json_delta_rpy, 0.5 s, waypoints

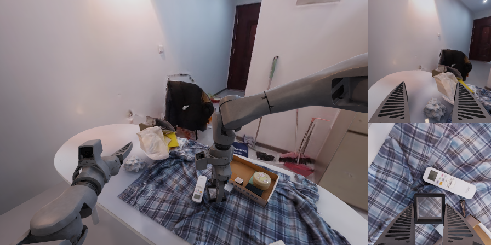R 304 -109 51, 0 0 -100, 100 7 0, 70. L 360 300 256, 97 15 -17, 15 -99 0, 119. Base. Camera -124 25 605, 89 0 -46, -1 -100 -1

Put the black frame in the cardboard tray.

{"right": {"position": {"x": 2.1, "y": 0.1, "z": 11.8}, "rotation": {"roll": 0.0, "pitch": -0.2, "yaw": -0.1}, "grip": 0.54}, "left": {"position": {"x": 0.2, "y": 0.0, "z": 0.1}, "rotation": {"roll": 0.0, "pitch": -0.1, "yaw": 0.0}}}
